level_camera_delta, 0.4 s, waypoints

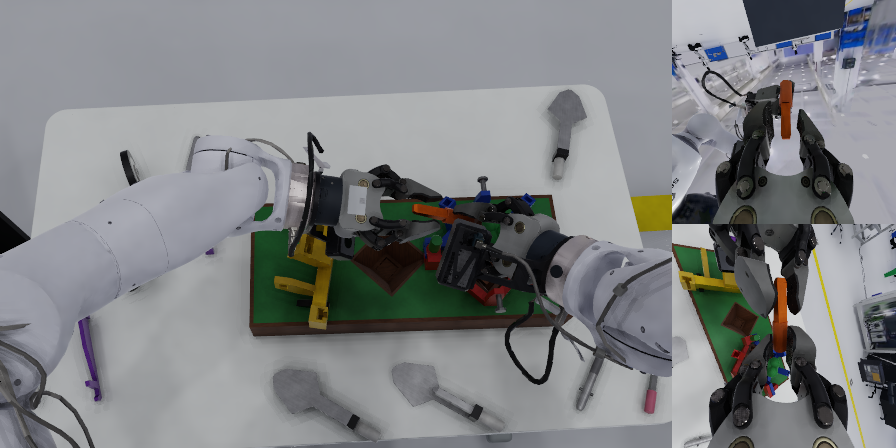R 153 729 316, -60 52 62, 28 -59 76, 16. L 112 716 321, 98 18 -5, 8 -17 98, 30. Camera 1019, 0 92 39, 100 0 0

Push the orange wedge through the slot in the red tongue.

R500500500500500500484 L500500500500500500470
